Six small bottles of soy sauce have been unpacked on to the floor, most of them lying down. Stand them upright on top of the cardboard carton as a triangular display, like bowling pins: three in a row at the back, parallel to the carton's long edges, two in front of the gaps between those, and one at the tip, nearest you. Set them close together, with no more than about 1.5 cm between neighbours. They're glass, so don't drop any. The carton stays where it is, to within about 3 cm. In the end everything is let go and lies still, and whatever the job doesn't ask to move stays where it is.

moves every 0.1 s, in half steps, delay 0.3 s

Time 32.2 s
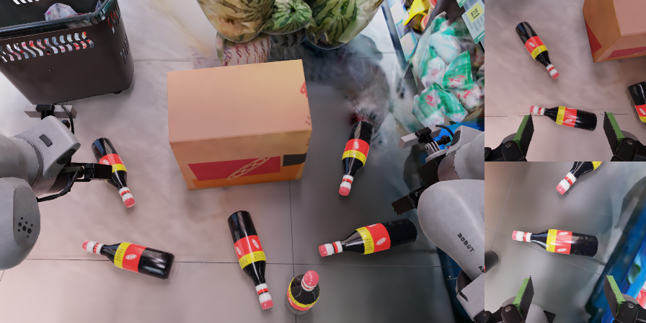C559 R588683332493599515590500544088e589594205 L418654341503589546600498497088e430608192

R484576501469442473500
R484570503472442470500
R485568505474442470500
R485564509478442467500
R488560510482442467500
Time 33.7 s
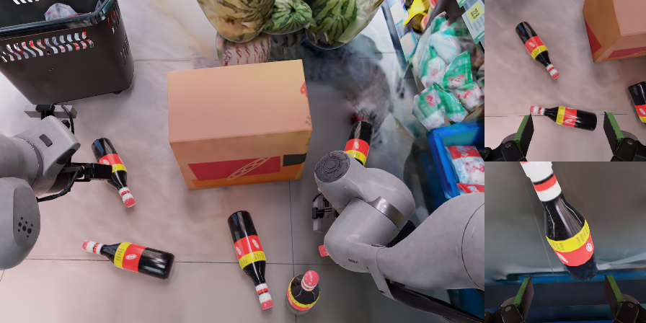C559 R579720331546589500500500600088e581581248 L418654341503589546600498497088e430608192

R508520501500480500500
R511510502500490500500
R509504504
R509502506
R509500506
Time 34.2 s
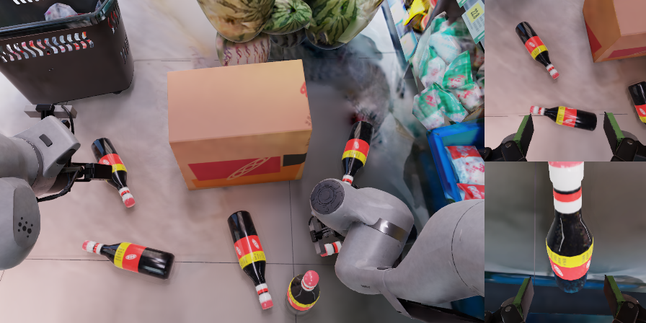C559 R578725330546588509480501598088e580581250 L418654341503589546600498497088e430608192

R509500506
R509500504
R506502501
hold
hold
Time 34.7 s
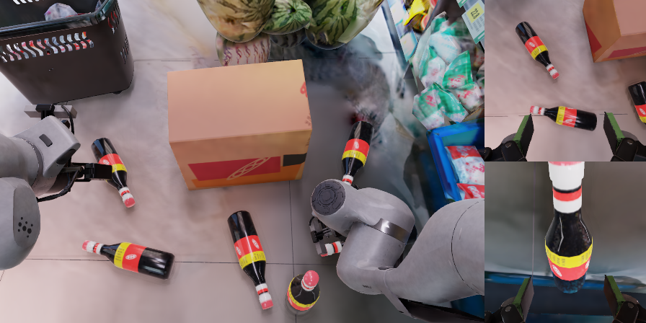C559 R579725331546588510479500598088e580581250 L418654341503589546600498497088e430608192

hold
hold
hold
hold
R507514503
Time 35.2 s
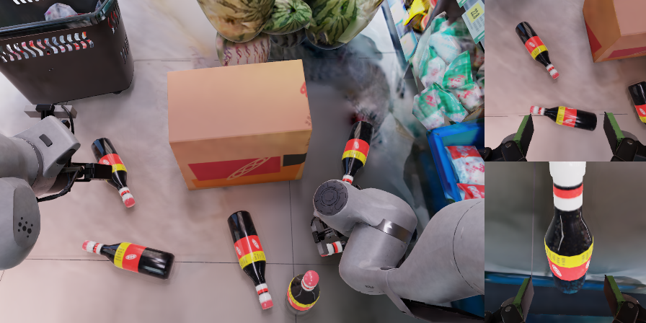C559 R580725331546588510478500598088e580581251 L418654341503589546600498497088e430608192

R516528507
R526550510
R532562508
R530566507500506502500
R524560508500506500500
R519548513
R515538516
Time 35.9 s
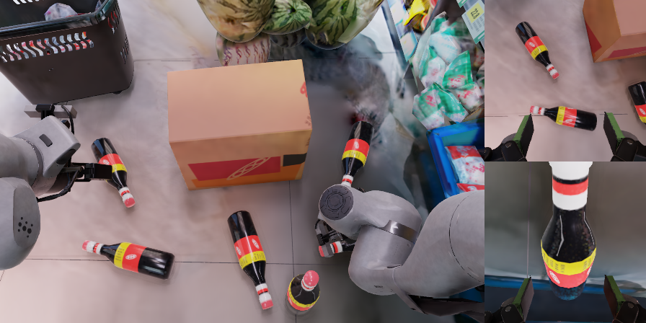C559 R584732331546588511476500597088e580582257 L418654341503589546600498497088e430608192

R511530518
R509520517
R507516515
R507516515
R508516513
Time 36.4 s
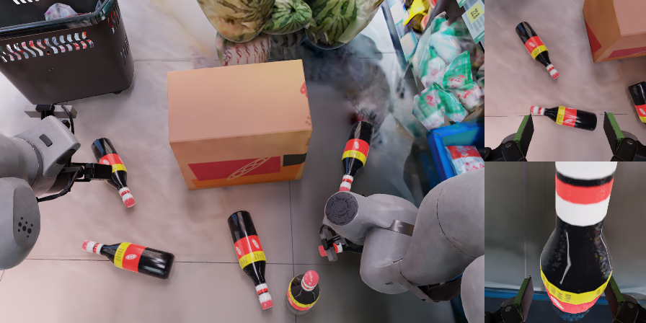C559 R587739331546588510476501597088e579584267 L418654341503589546600498497088e430608192

R510520512
R508516513
R504512513
R502508514
R501504514
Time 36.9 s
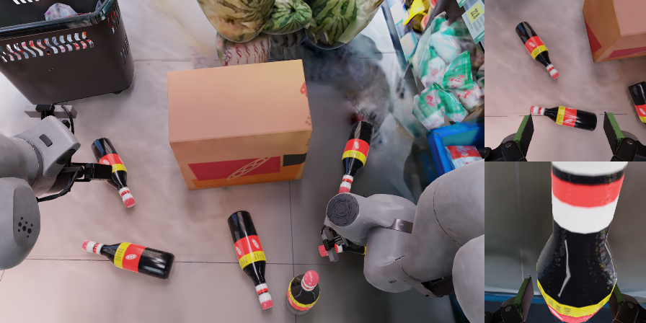C559 R588742332546588510476501597088e578585270 L418654341503589546600498497088e430608192

R500502512
R500502512
R502502510
R501502506
hold
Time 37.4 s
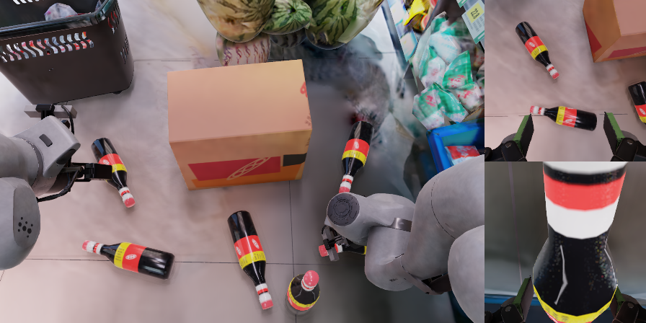C559 R589743333546588510477501597088e578585272 L418654341503589546600498497088e430608192

hold
hold
hold
hold
R500498500500500500460
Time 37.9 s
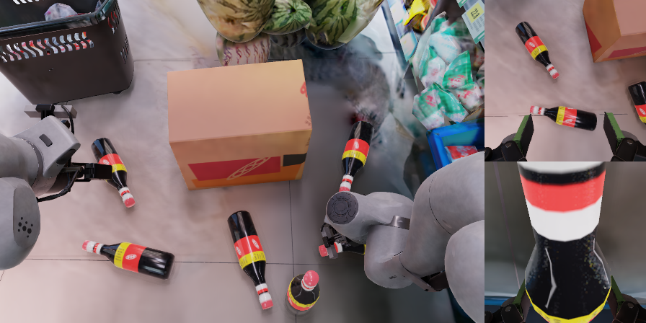C559 R589743333546588510479500598088e578585273 L418654341503589546600498497088e430608192

R500498498500500500460
R500498498500500500460
R502498498500500500460
R502498498500500500460
R502498498500500500460
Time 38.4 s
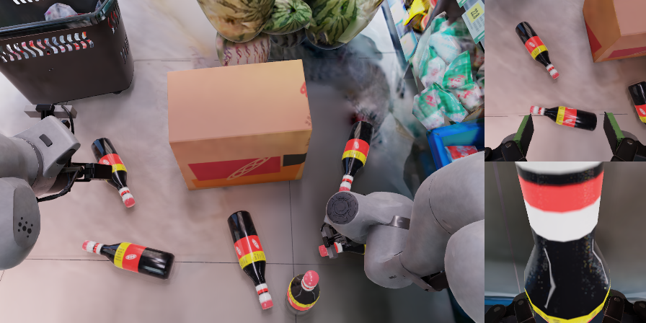C559 R589743334546588510479500598070e578585273 L418654341503589546600498497088e430608192

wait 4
R496482503
R493466505
R482430515498502500490
R470394524500504500490
R454350539500506502490
R441316545505510503490
R429300545504516509490
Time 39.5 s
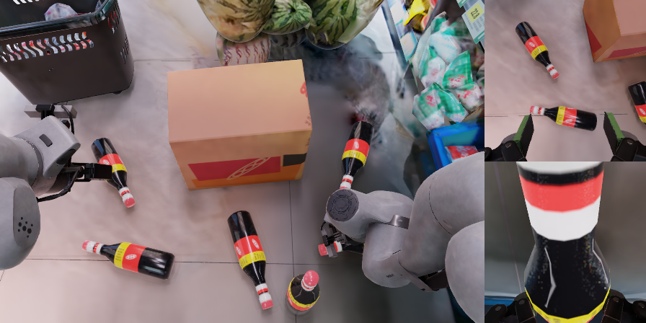C559 R587741334545589507481502598069e578585269 L418654341503589546600498497088e430608192

R420296543503520516490
R414304540501524526490
R407314539500528533490
R400324542499528541490
R393328548500530547490
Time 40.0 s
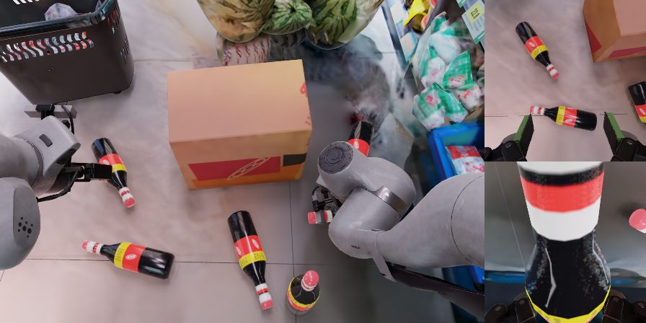C559 R577713344540591503494499600069e580582253 L418654341503589546600498497088e430608192

R386334553501530551490
R380334556503528552490
R374338559505526552490
R367340562508526554490
R362346567512526553490
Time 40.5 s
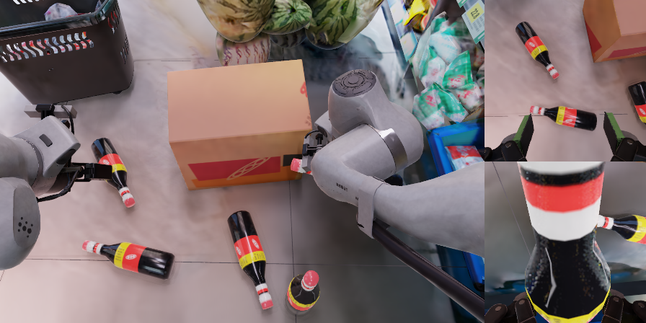C559 R561685356514599499520498598069e582581247 L418654341503589546600498497088e430608192

R355352573512528555490
R350362580514528554490
R345368589516528554490
R341376600520526555490
R338380606524526557490
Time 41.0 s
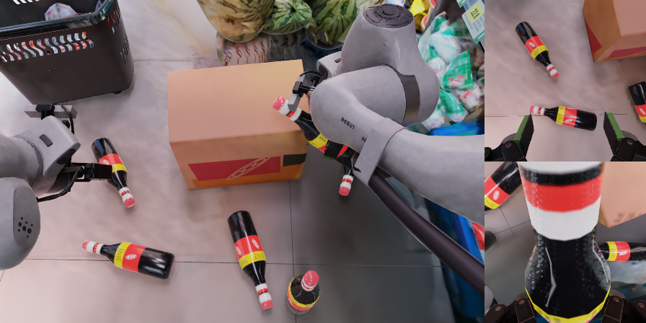C559 R542663369486599509540498592069e582581249 L418654341503589546600498497088e430608192

R337388611526526556490
R335394613528526556490
R334404615532524555490
R330412618535524557490
R331426620537524556490
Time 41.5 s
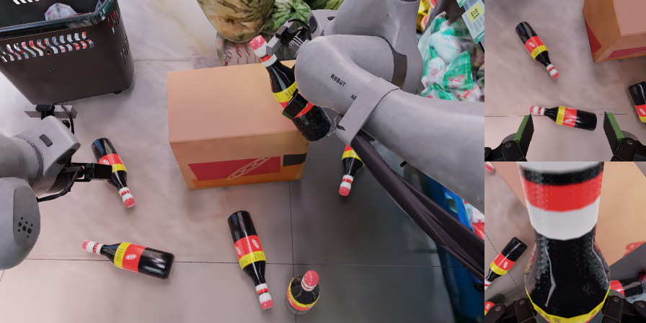C559 R522651387464589527556497583069e579582256 L418654341503589546600498497088e430608192

R332436619539522556490
R338452618537518548490
R346464617536514542490
R362472604528510534490
R375476594525506528490
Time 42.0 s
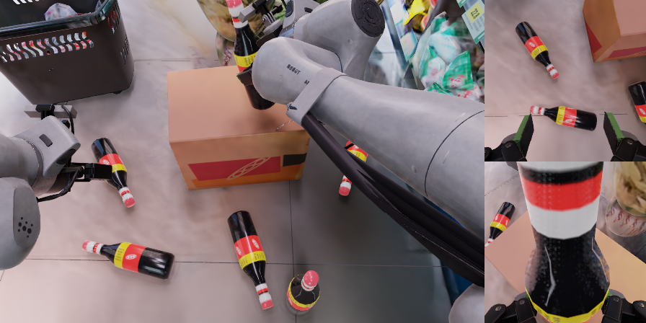C559 R499646409448567553570498571069e571585268 L418654341503589546600498497088e430608192

R392474576518502521490
R406470564516500520490
R419462549511498516490
R429458537511498514490
R443448522511498514490
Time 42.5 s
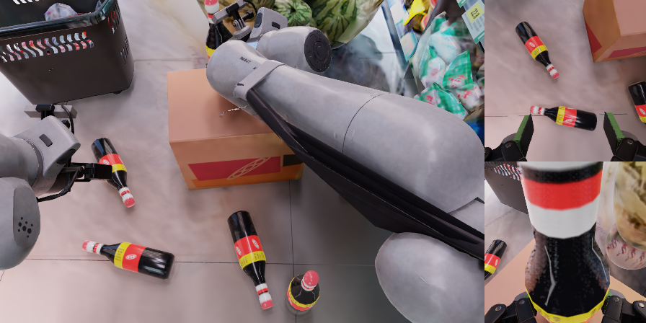C559 R482654424445556562574498567069e561593283 L418654341503589546600498497088e430608192

R451442513508498513490
R456438504508496513490
R461438499508496511490
R463440497508496511490
R462440495506496511490
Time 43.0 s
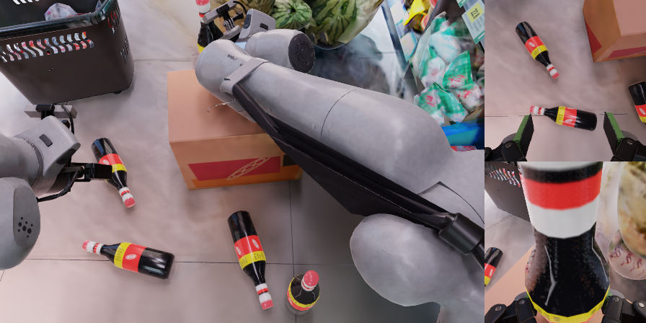C559 R478656429445554564575498566069e557597289 L418654341503589546600498497088e430608192

R467446496506498511490
R477462494503498508490
R489482494
R499498494
R505506495
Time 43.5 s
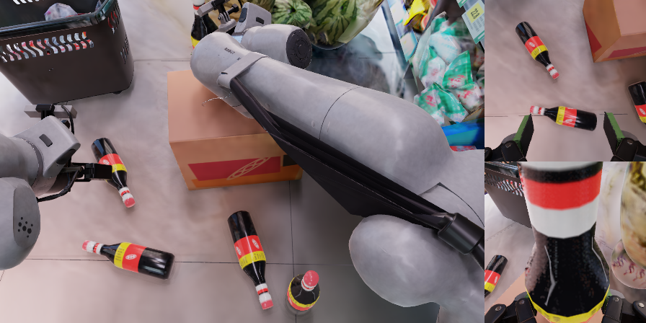C559 R474649429441549564574499568069e557597289 L418654341503589546600498497088e430608192

R506508497
R506508497
R506506497
R506506497
R506502497
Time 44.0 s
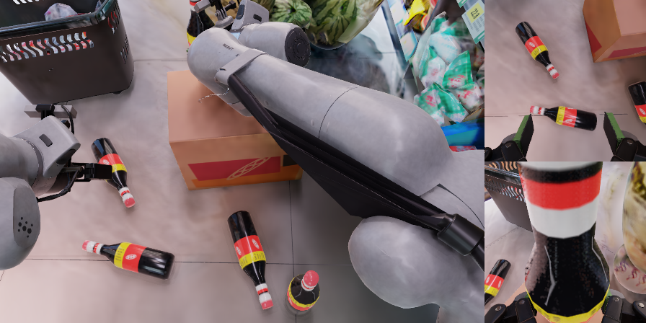C559 R473648429441548564574500568069e556597289 L418654341503589546600498497088e430608192

R502500498
R499498496
R499498496
R499498496
R501498496
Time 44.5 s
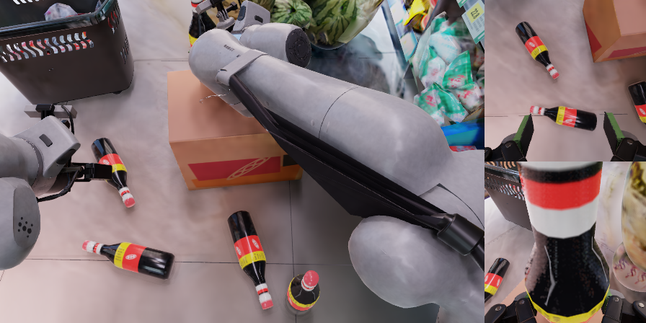C559 R474649429441549564574500567069e556597289 L418654341503589546600498497088e430608192

hold
hold
hold
hold
hold
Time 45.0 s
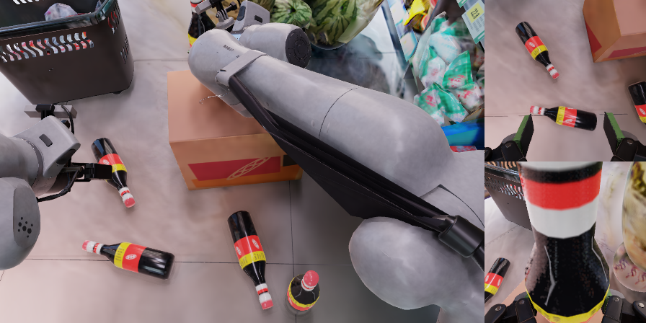C559 R474648429441549564574500568069e556597289 L418654341503589546600498497088e430608192

hold
R497510505
R493520507
R493520507
R492526510
R488528512
R488526514
R489526516
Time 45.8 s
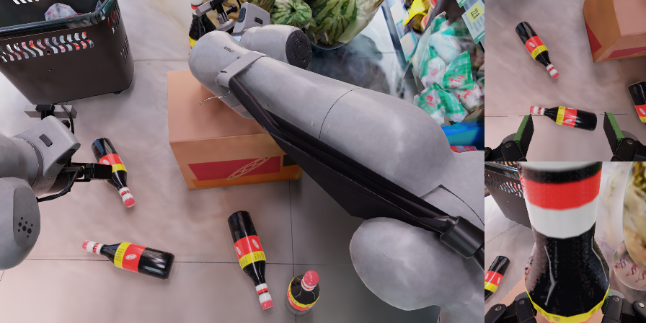C559 R474650428441550564573499568069e556597289 L418654341503589546600498497088e430608192

R489522518
R491518520
R494516521503504506490
R494516523503504506490
R494510525503504504490
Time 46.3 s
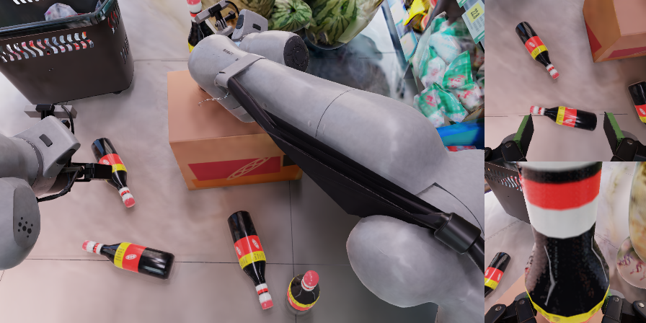C559 R472655427441551563573500569069e556598290 L418654341503589546600498497088e430608192

R496506525503504504490
R496502525505504503490
R496502525505504503490
R496502525503504504490
R494502523503504504490
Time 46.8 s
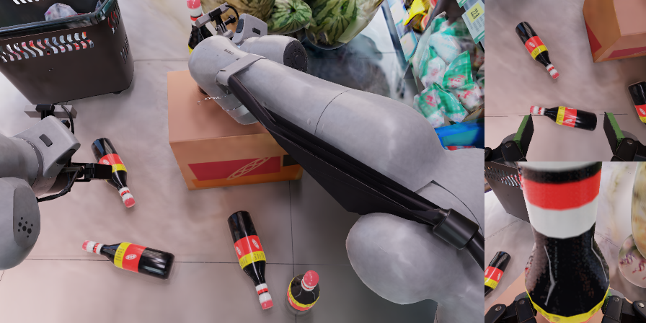C559 R472656427441551563573500569069e556598291 L418654341503589546600498497088e430608192

R496502521
R495502517
R496502511
R498502502
hold
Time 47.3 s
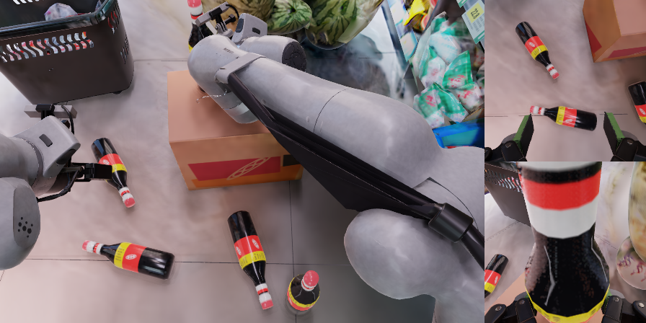C559 R472656430441549564574500568069e556599292 L418654341503589546600498497088e430608192

R501502494
R501502494
R501502494
R501502494
R501502494
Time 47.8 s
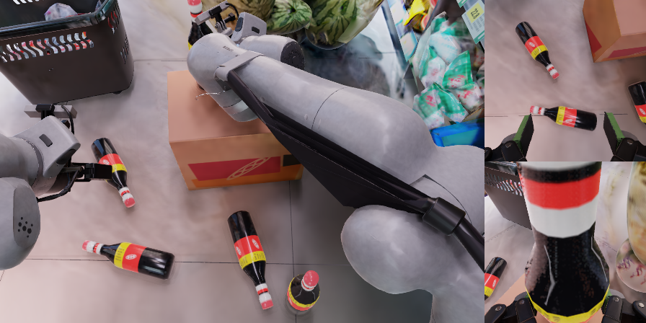C559 R472656431441548565574500567069e555600293 L418654341503589546600498497088e430608192

R501502494
R501502494
R501502494
R501502494500500500519
R501502494500500500519
R501502494500500500519
R501506496498498498512
R504520497
R506530499
R506532499
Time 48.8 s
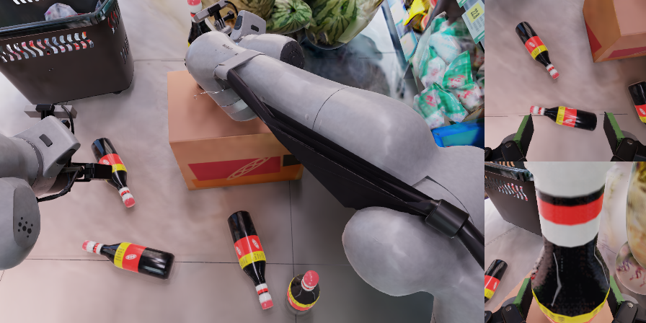C559 R471653431441547566574500567088e555600293 L418654341503589546600498497088e430608192

R504524501
R503514504
R499504504
R497500505
R507490493
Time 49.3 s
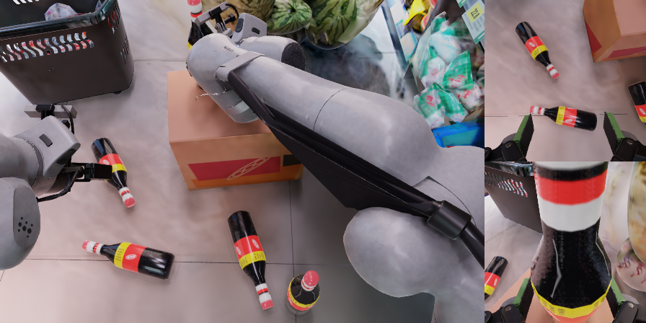C559 R472656430441549564574500568088e556600292 L418654341503589546600498497088e430608192

R517482481
R541472458498498498500
R566460435497494496500
R601456407490484492500
R627456384487476486500
R648472372482466479500
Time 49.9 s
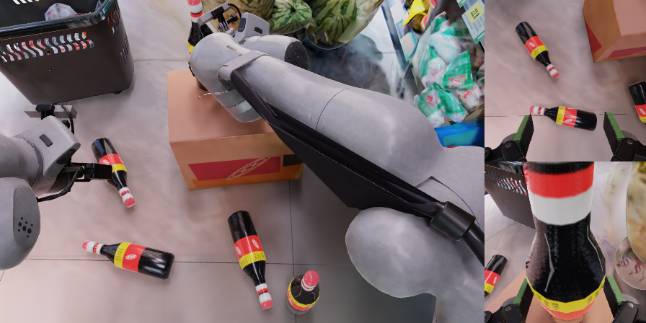C559 R475655429441550564573500568088e559597289 L418654341503589546600498497088e430608192

R659488370479460471500
R653506377478456467500
R643518391478454465500
R630528408481452463500
R620534422485450462500
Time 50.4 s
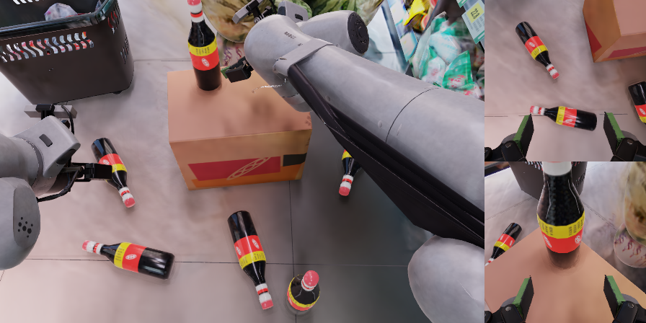C559 R499650411436564544557500582088e570587275 L418654341503589546600498497088e430608192

R616540434489448461500
R612540445491448463500
R610540456495446462500
R607544464497446462500
R603552473500446464500
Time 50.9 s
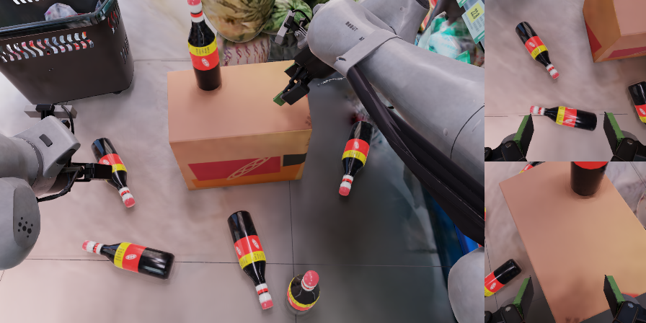C559 R525659395446583515529502596088e577584269 L418654341503589546600498497088e430608192

R598558482502444463500
R596566491505444462500
R593570496506442464500
R587572499510442464500
R583576499510442466500
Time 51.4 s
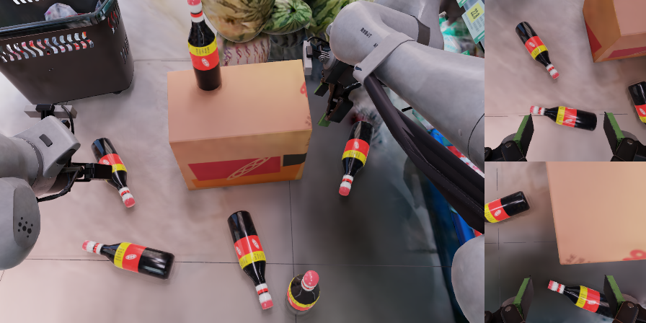C559 R547670387468595498496501600088e578585271 L418654341503589546600498497088e430608192

R578580502514442467500
R574582507519440468500
R567584512521440470500
R562584515523440471500
R552584519526440473500
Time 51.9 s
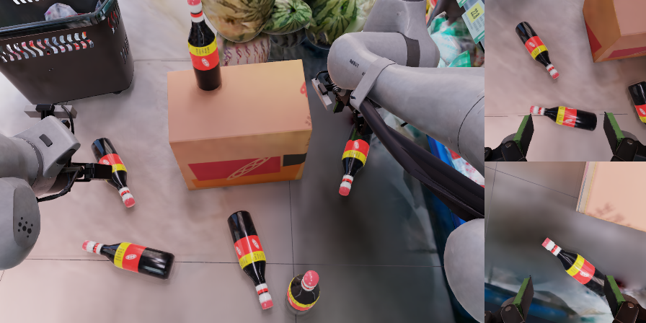C559 R565685386493600495463503593088e578586274 L418654341503589546600498497088e430608192

R547582522526438475500
R539580525528438477500
R534578529528438477500
R528578534531438480500
R521580537531440482500
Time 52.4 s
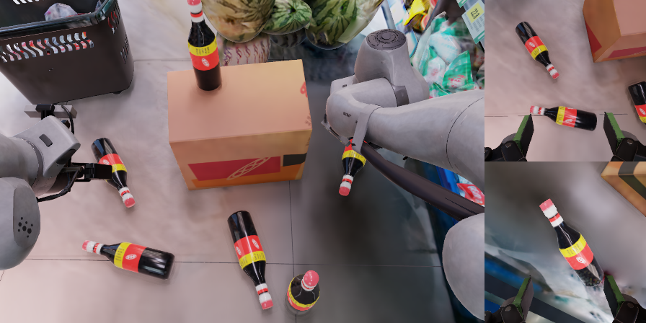C559 R577703389513598511430502571088e579587276 L418654341503589546600498497088e430608192

R515582540528446487500
R512584543525454489500
R505574542517468495500
R499564541514480498500
R490538534508490501500
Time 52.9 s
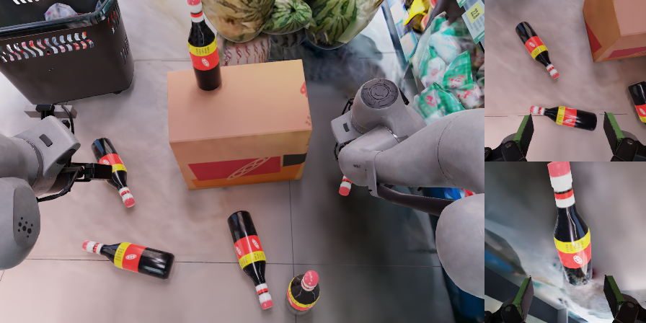C559 R584719394518593532411502546088e579589283 L418654341503589546600498497088e430608192

R485514531508494501500
R481496528506496501500
R480488524509496503500
R481488520507496503500
R482490515507496503500
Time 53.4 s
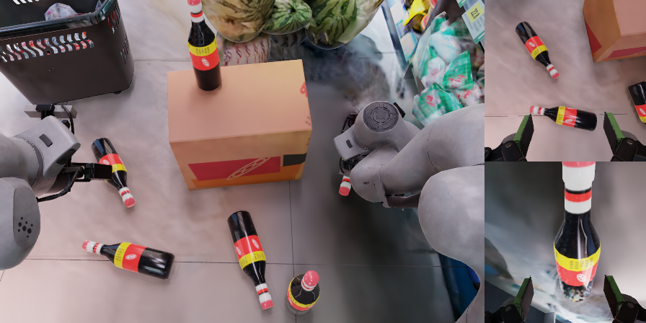C559 R585727397517592534409502541088e579593290 L418654341503589546600498497088e430608192

R486492513
R489496508
R495498505
hold
hold
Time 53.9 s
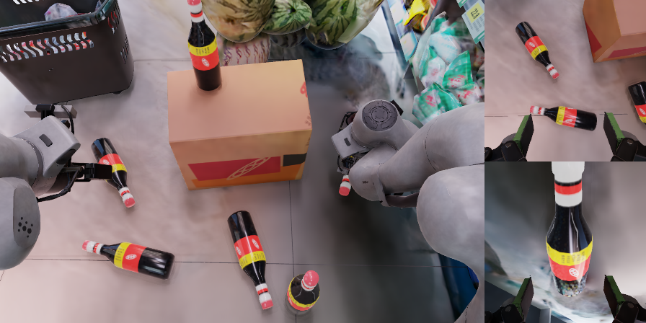C559 R583725399516592537408500539088e579593290 L418654341503589546600498497088e430608192

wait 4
R503518508
R507534515
R510554523
R511566528
R509564529
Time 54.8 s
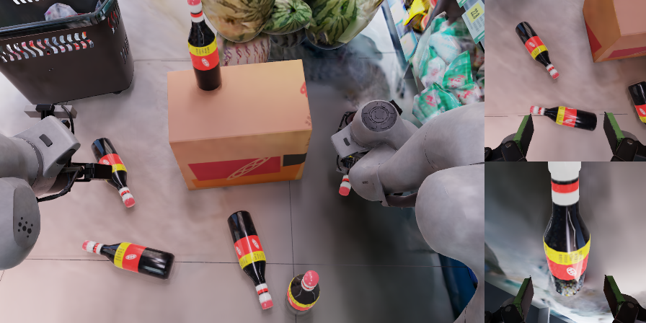C559 R583726399516591537408500539088e579595292 L418654341503589546600498497088e430608192

R507556527
R507544525
R506534521
R505524517
R502514512
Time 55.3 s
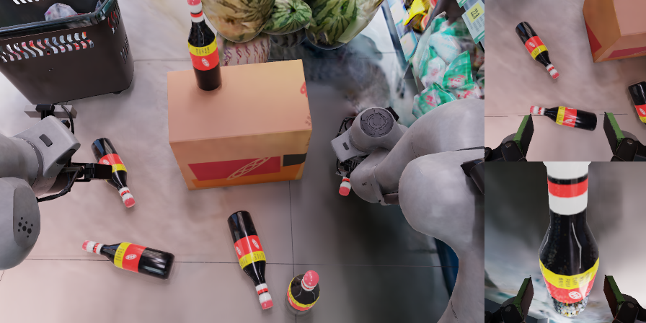C559 R585738404515592537408500539088e578601300 L418654341503589546600498497088e430608192

R501512508
R501512508
R503514508
R503516508
R503514508
